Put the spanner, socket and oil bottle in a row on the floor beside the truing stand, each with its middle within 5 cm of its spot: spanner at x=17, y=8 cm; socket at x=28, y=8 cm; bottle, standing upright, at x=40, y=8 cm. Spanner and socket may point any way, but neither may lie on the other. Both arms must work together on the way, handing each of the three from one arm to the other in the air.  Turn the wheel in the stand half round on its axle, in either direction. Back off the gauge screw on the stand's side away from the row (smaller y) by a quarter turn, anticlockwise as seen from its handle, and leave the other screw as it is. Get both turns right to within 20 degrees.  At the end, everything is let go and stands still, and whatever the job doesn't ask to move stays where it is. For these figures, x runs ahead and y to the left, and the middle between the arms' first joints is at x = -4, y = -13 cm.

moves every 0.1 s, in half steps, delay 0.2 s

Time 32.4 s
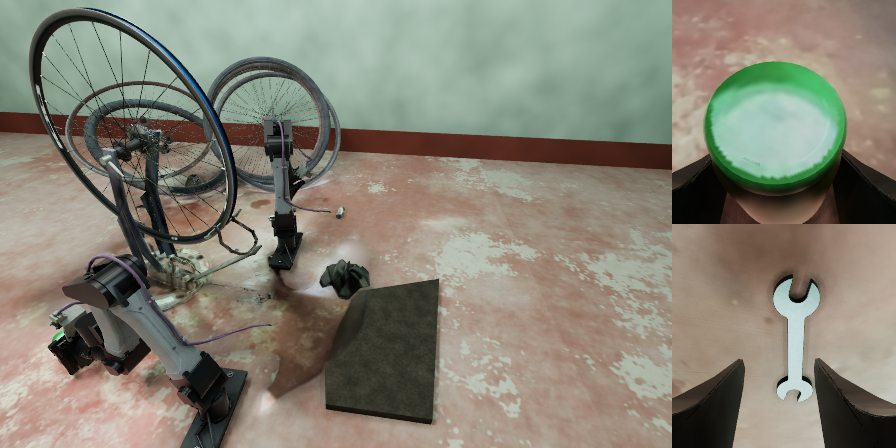C532 R451694598516598509565497424046 L326697411408520534535500594086

R489522487509498501500 L504508499
R492526501509498501500 L504508499
R495522509506496500500 L504508499
R498522505 L504506499
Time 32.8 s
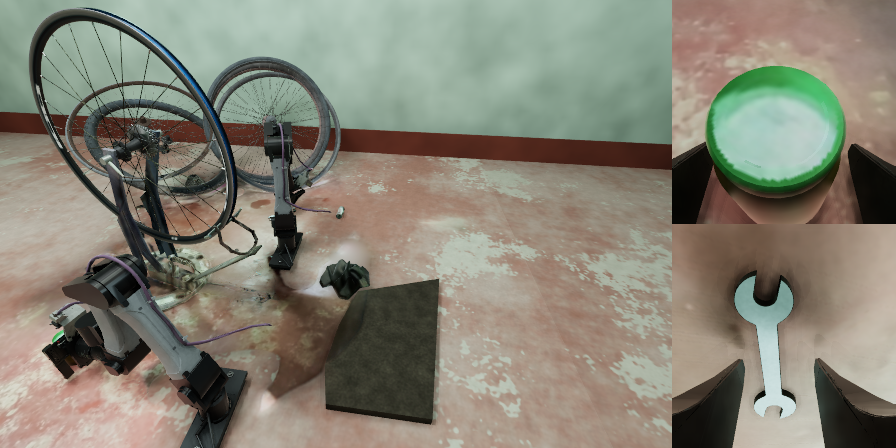C532 R450701595515598510563498423046 L327698411408521534535500594087

R496516501 L502504499
R497510497
R497506497
R497506497
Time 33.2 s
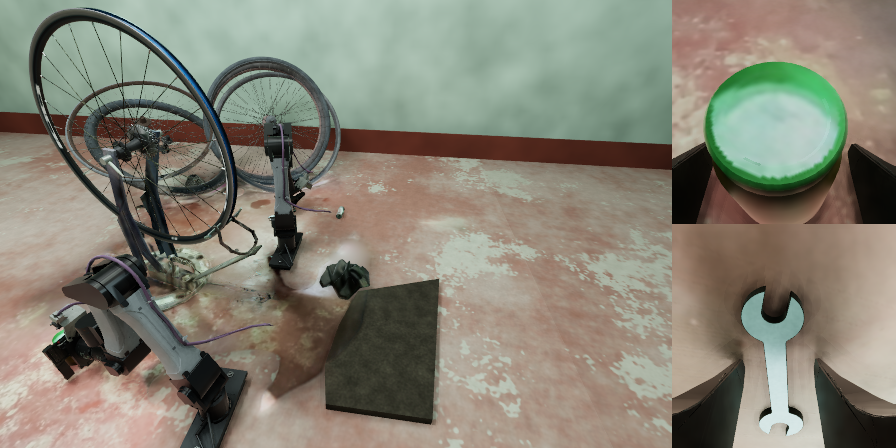C532 R450703595515598512563500423045 L327698411408521534535500594087

R497506497
R497506497
R497506497
R497506497
R497506497499496498460
R497506497499496498460
R499506496497498499475
R497506497497498499487
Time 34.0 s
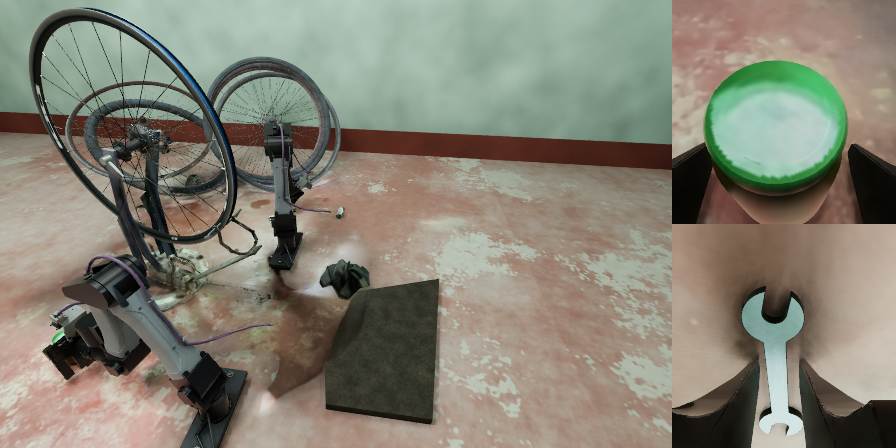C532 R450703595515598512564500423014 L327698411408521534535500594087

R497506497497498499487
R497506499497498499487
R497496499 L513490495
R497486499 L526478490
R497466499 L545448484
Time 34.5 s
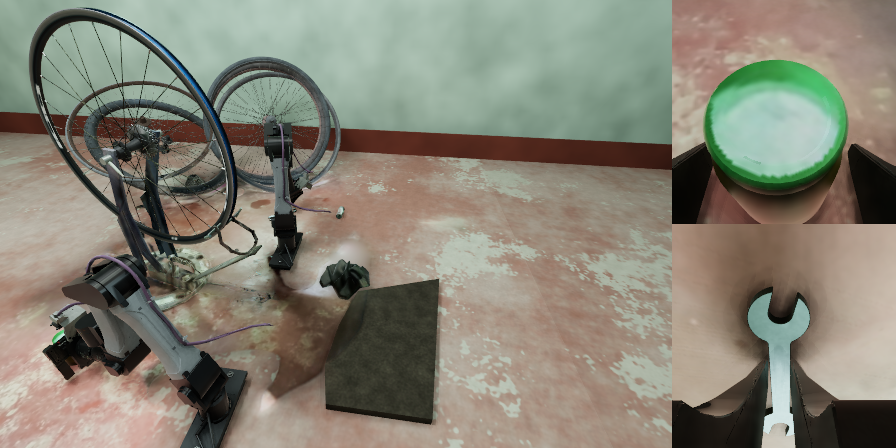C532 R450703595515598512564500423014 L327699410408522534535500594087

R497448503 L556416480
R505432513506496500490 L568402492505502507500
R515416526514496499490 L576406508505502507500
R533404519516494496490 L599428538507504501500
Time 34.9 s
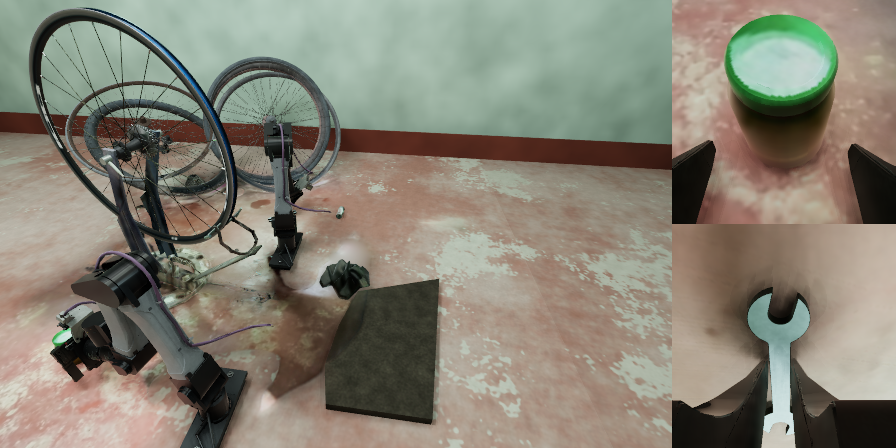C532 R451701590516599503564492423014 L338693406409526533535500594087

R551398510515492494490 L620442564510506498500
R570396492511488489490 L632460568511504496460
R581396481509486486490 L633466559513500495460
R587400470507484484490 L631476549514498492476
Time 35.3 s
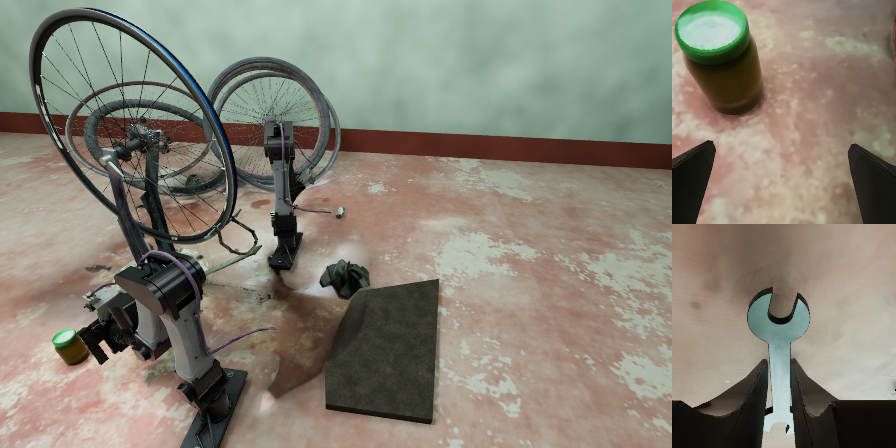C532 R457691586517599502564490424014 L359686416415530543545499589069

R588404463504482483490 L629478543517498493500
R588414452499482481490 L625476545520500492500
R587420444494480481490 L624478547522504491500
R591430436488480481490 L627476544526506490500
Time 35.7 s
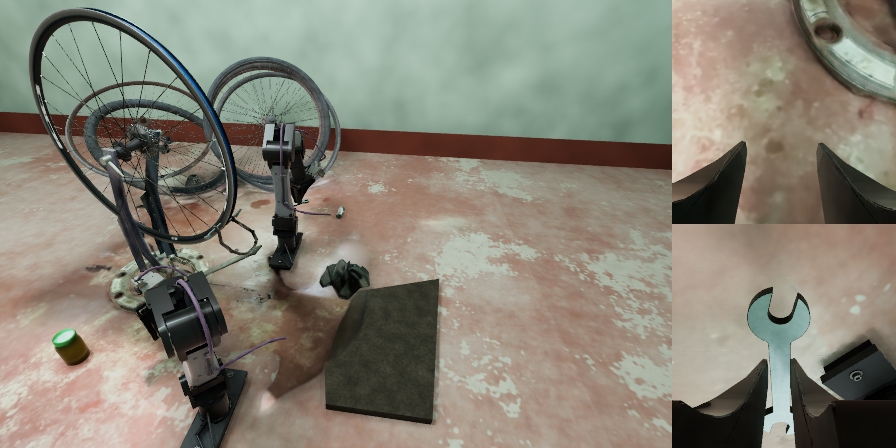C532 R469680576521598497566483427014 L385685428423535554556495583045

R591436431486480480490 L631474543527510487500
R593446426477480481490 L634470533533514487500
R593456420471480481490 L637462530539518484500
R592466412463482482490 L642456521542524481500
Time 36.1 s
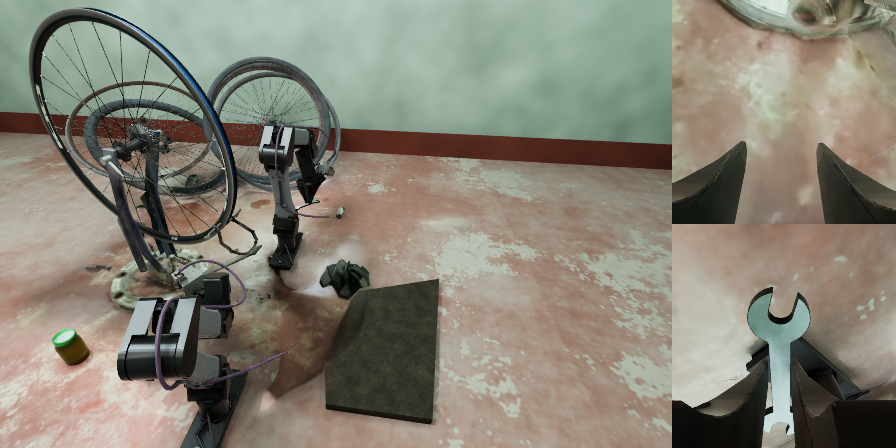C532 R481674563526595485568471433014 L411687435436536568569488572045

R589472404457482485490 L644458511539528478500
R580478393448482488490 L641448515541530477500
R575480386442482491490 L642436521541532477500
R567476383438482495490 L636432528534530482500
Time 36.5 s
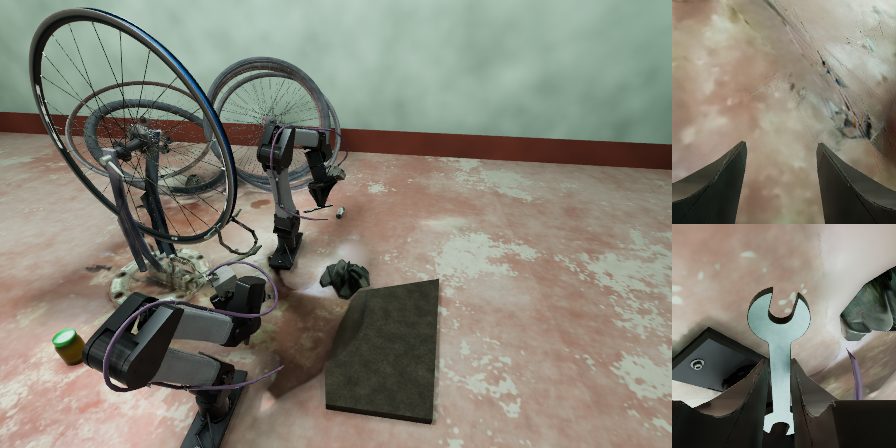C532 R494672548531590468569456442014 L438681440459526587581468548045

R564470380436482497490 L635426537528528484500
R557462378435484498490 L637416557528520484500
R555456379433484499490 L638414572529516486500
R551452389435484500490 L633432585526510490500
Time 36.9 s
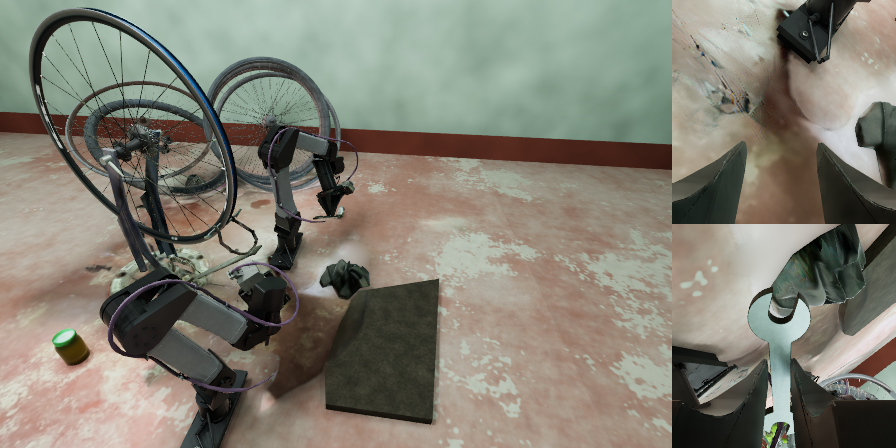C532 R502671530531577444571442460014 L462671447479513597584452525045

R548450399437484499490 L627444592524506490500
R542450416444486499490 L625454599524504490500
R538450427446488500490 L625458603525504488500
R531454447455488501490 L618466602526504485500
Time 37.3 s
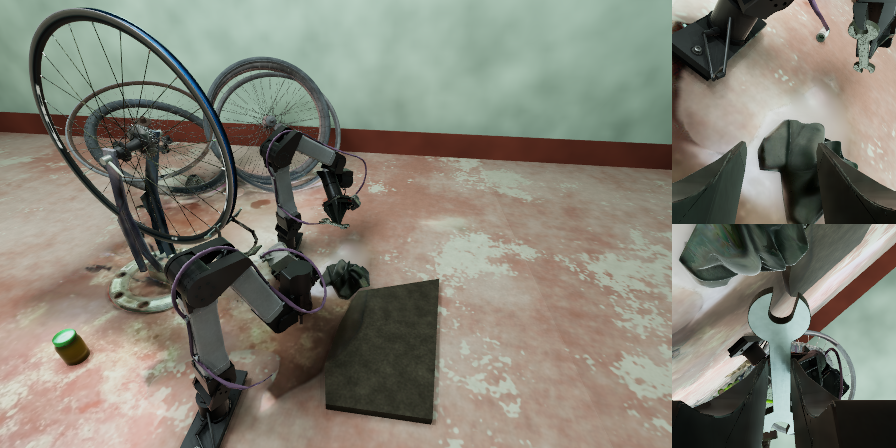C532 R507668513531559425573435478014 L483663463484500599581442513045

R526458457463490500490 L611470600528504484500
R520464475473492498490 L589476589525504488500
R516470485480492499490 L570480578520504492500
R512474493487494499490 L537476565513504495500
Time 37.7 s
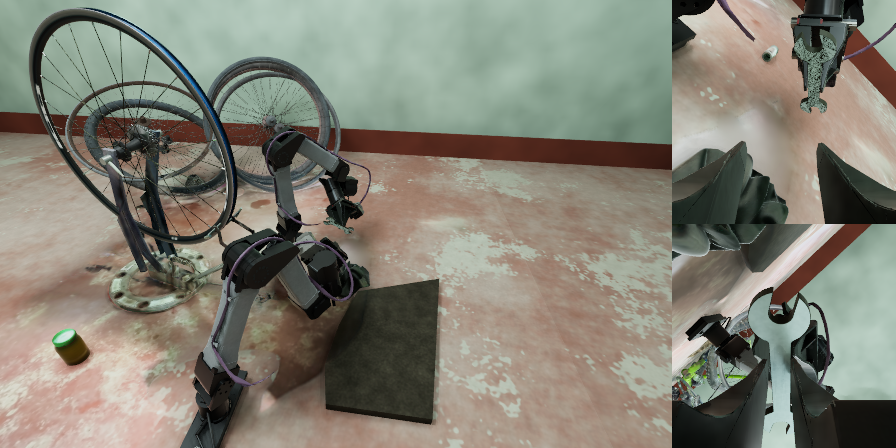C532 R509666507532548418574433489014 L499661478484488598576435504045

R509478494488496498490 L517470558509502496500
R509480494490496497490 L508468538505502496500
R509480494492496497490 L513476521505504496500
R507482495493496499490 L516482509503504497500
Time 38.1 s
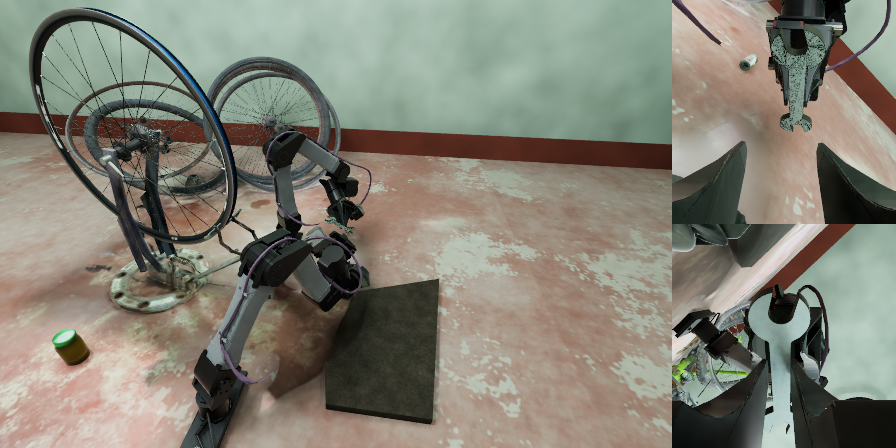C532 R510665506533545417574433493014 L503661489484483597574433501045

R506486498 L516480507505504496500
R502490499 L514480507505504496500
R500494500 L514480507505504496500
R500496500 L510486504
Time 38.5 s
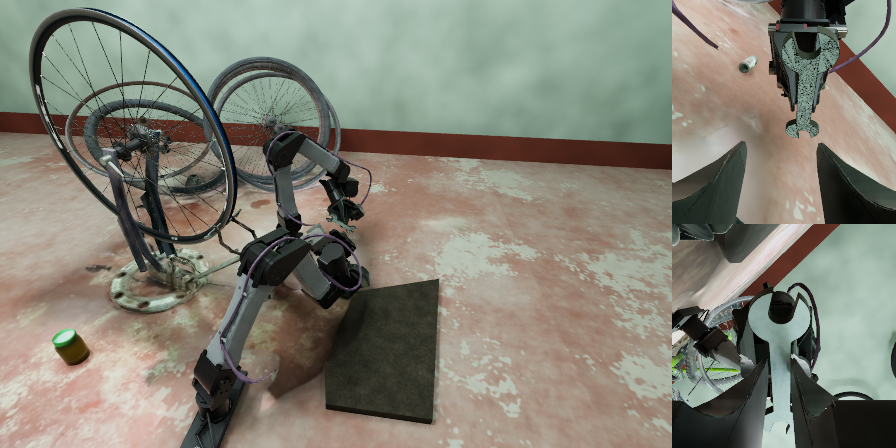C532 R511663505534542416574433497014 L504660490485483597575433500045

L508492503
L504498500
hold
hold
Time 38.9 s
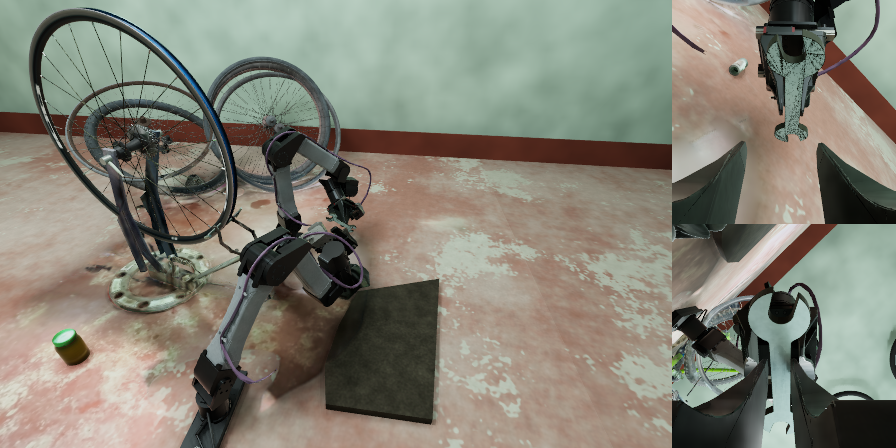C532 R511663505535542416574433497014 L505658490486481597574433498045

hold
L499486513498498501500
L495472526
L490464545
L484460556
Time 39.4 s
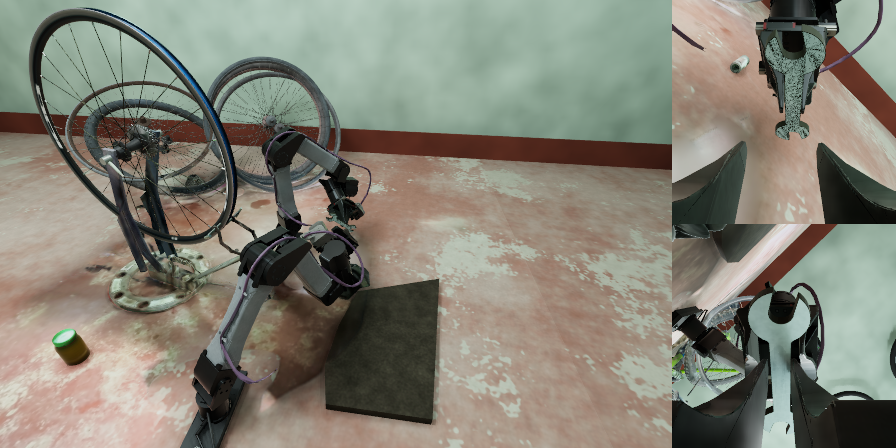C532 R511663505535542416574433497014 L506659492486484598575434500045

L486464551505500496500
L490480540
L498496522
L500500511
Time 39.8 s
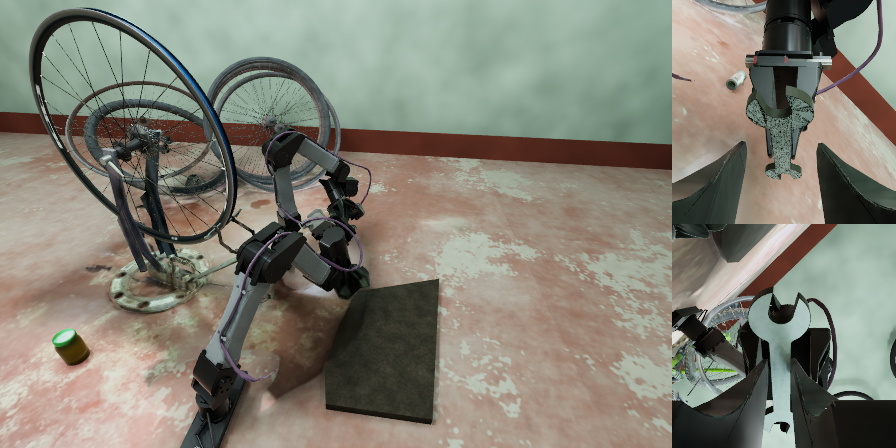C532 R511663505535542416574433497014 L503653501485482597574433500045

hold
hold
hold
L496498501
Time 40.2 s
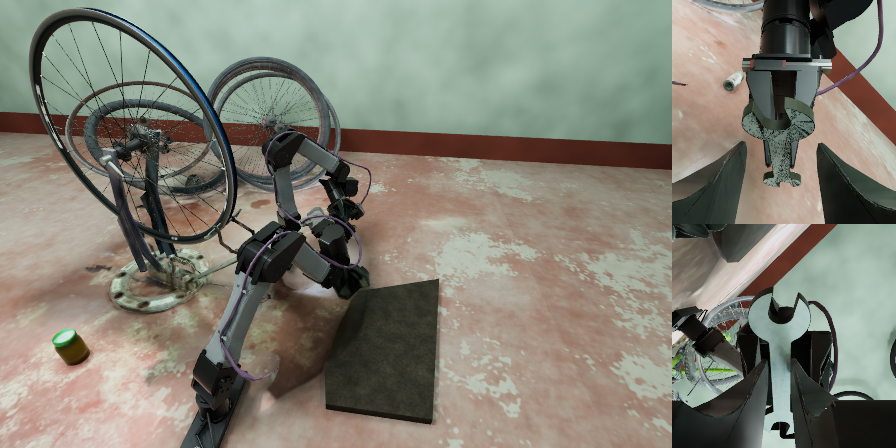C532 R511663505535542416574433497014 L504654502486482597574433499045

L496498501
hold
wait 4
L500500500499500498460
L500500500499500498460
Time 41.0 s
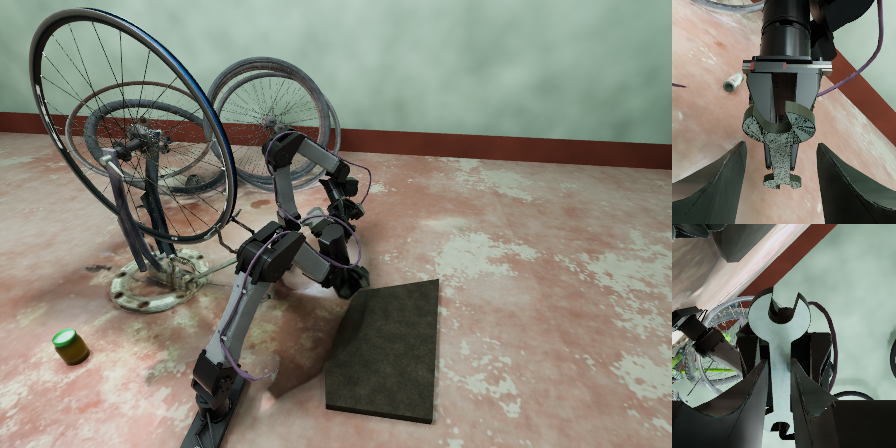C532 R511663505535542416574433497014 L503653502486482597574433499045

L500498500500500500475
L500498500500500500487
L500498500500500500487
L500498500500500500487
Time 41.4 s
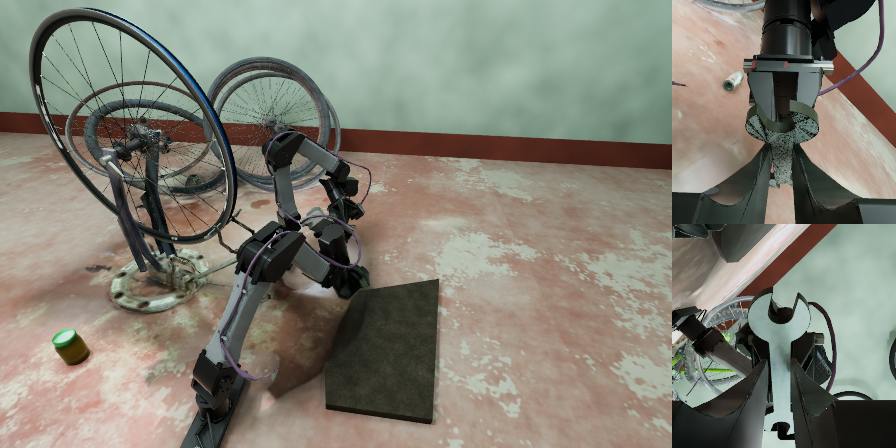C532 R511662505535542416574433497014 L503654502486483597574432499014

R500500500502502499531
R500500500501502497531
R500500500502500499524
L499496498
L499496498
L500496500
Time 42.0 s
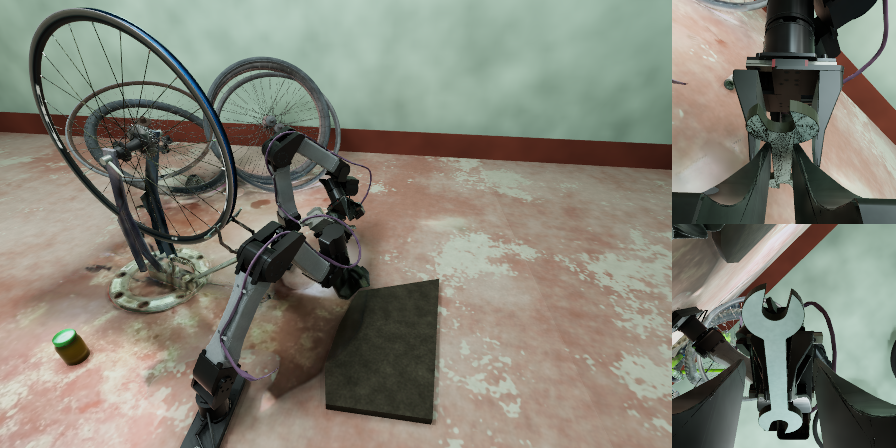C532 R511662505535542416573432497044 L503654502486483598574433499014

R498504501 L499496498
R495500509 L502500482
R493496516 L503502464
R487488533 L498506441494500511490
R488484552 L492506421486502525490
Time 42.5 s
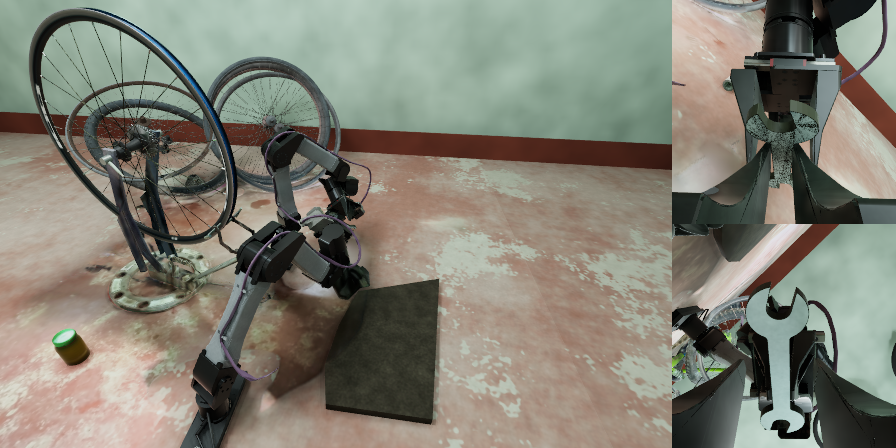C532 R510661505534542416575434497044 L503653501485482597573432498014

R493498574511502496500 L478482401478506543490
R495512586520502496500 L459460391475510555490
R500532608533502506500 L439460380471514563490
R499544621541500516500 L433474374471520568490
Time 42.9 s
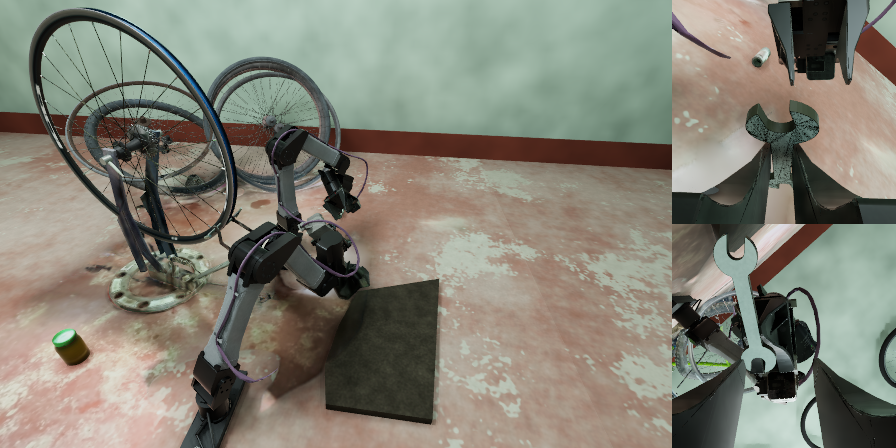C532 R509658515535544417576435498044 L499658489490495599586450506014

R498554634545498525514 L432498368469528568490
R493560640547494531514 L431516366469532568490
R491562646546492535508 L430524367469534564490
R488560649546488540500 L429528369471536561490
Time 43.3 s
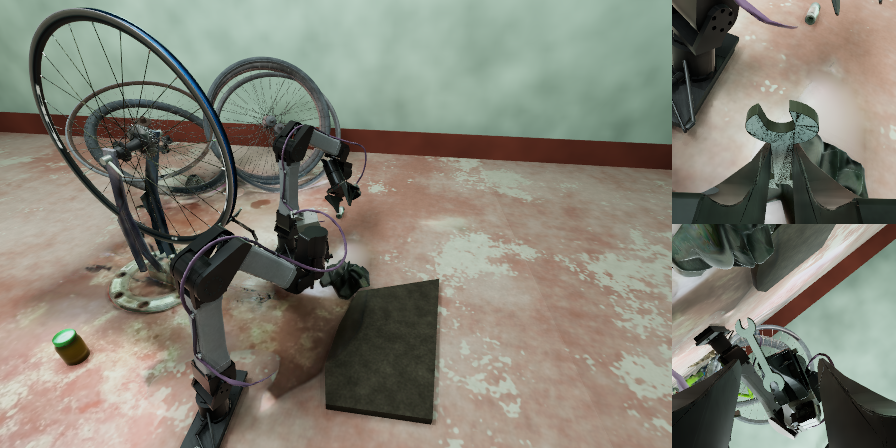C532 R511664536534564431580441485058 L485657468499516599599486504014

R486560650544486541500 L420532379469538558490
R485558650544484541500 L414536386469538558490
R481558652544484541500 L400540395468536554490
R479556653544482541500 L387542405466532555490
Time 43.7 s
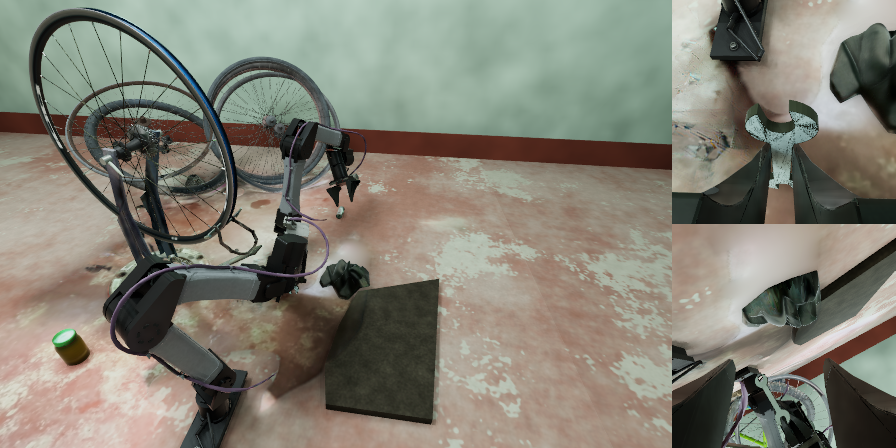C532 R512671560526584453588459476058 L470662447508539592597518484014

R479556653543482539500 L381542412465530553490
R476556651543480539500 L380542414462528550490
R474552635538482536500 L378542415460524546490
R473548621535482533500 L381540418461522543490
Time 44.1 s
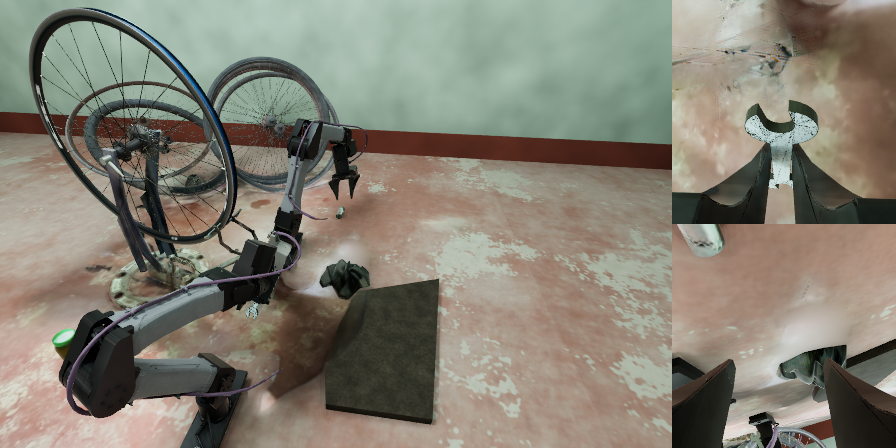C532 R513678584516596478594479474058 L448668430503561579587537468014

R474546592526484526500 L388534424462518539490
R474548571520486522500 L389532426461516537490
R476552542509488516500 L391530427457508528490
R478556526503490514500 L395524430454502519490
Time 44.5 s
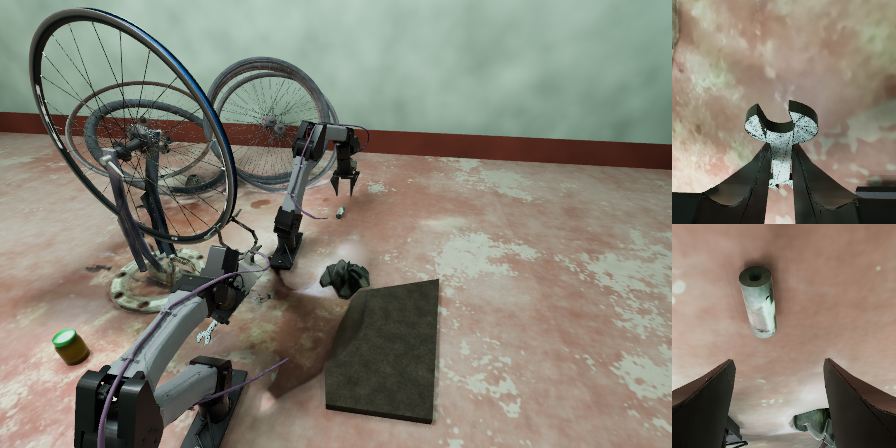C532 R512684598507600494597492477058 L425674414487578561580544459013

R479544513500492511500 L406518447448492504490
R475538503496492510500 L411510465444484490490
R474534495494494511500 L418514488447476480490
R474534495493494509500 L421520501452468476490
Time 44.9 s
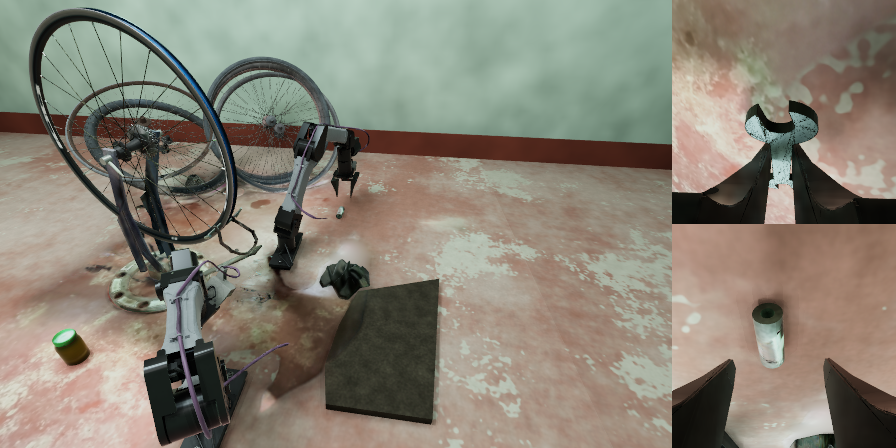C532 R513686602506600499597494478058 L407678403480593530585532458013

R475534497493494509500 L425538513456462477490
R477532496493494509500 L426552514457458478490
R480526497495494509500 L441572508464462486490
R486518497496496506500 L452582504471466492490
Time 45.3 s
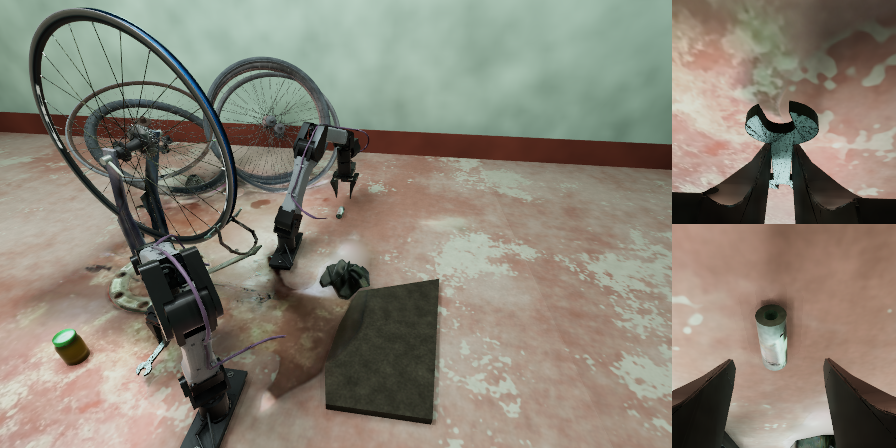C532 R511688602504600498598496479058 L394685405495600500595505471013

R494508500 L474572495482478498490
L487562494490488502490
L496544491493494505490
L506540478489496500490
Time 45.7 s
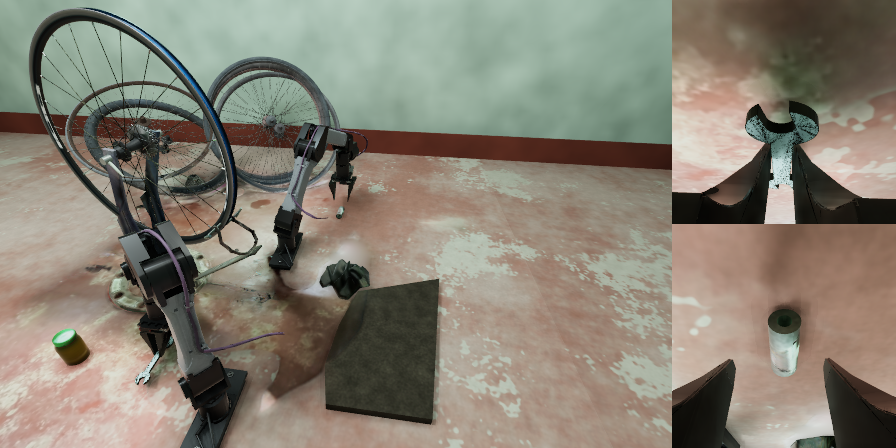C532 R509691602501600496598498480058 L387698408499600491598499483013

L514530471488498498490
L514522471488498498490
L511514474491498499490
L512512476491498499490
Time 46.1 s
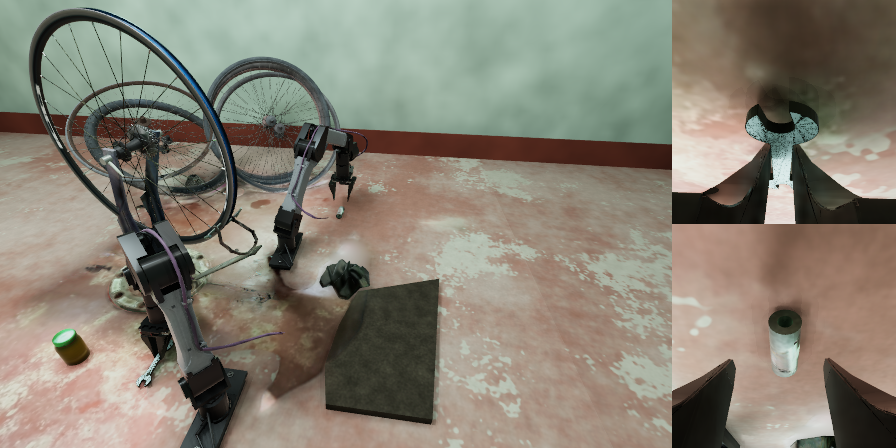C532 R509691602501600496598498480058 L387702408499600490599500484013

L511512474491498499490
L511510474489498500490
L507508480491498499490
L503504490
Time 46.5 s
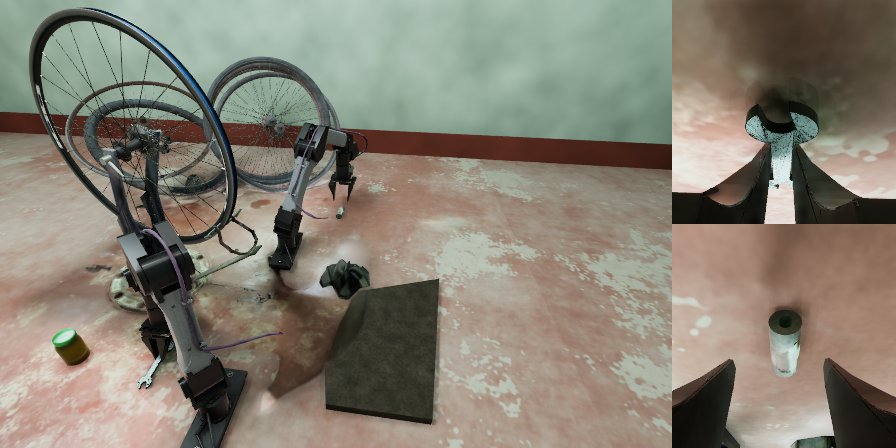C532 R509691602501600496598498481058 L388703407499599489599499484013

L503502492
L504502494
L503500497
hold
